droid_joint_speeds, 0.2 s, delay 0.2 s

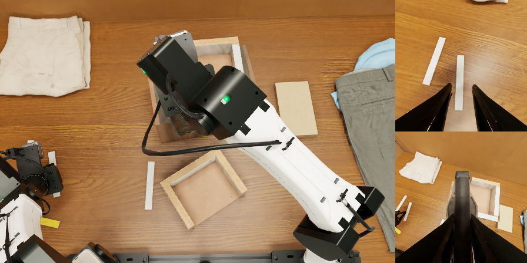R joints 49 110 128 -74 20 24, 340 51 336, 61 17 -77, 30 -95 3, 26. L joints 44 75 31 -16 16 25, 237 415 55, 53 12 -84, 25 -97 2, 38. Camera 27 23 907, 35 0 -94, -2 -100 -1

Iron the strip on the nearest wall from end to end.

[-0.04, -0.06, -0.41, 0.32, -0.03, 0.00, 1.00, 0.00, 0.00, 0.00, 0.00, 0.00, 0.00, 0.60]
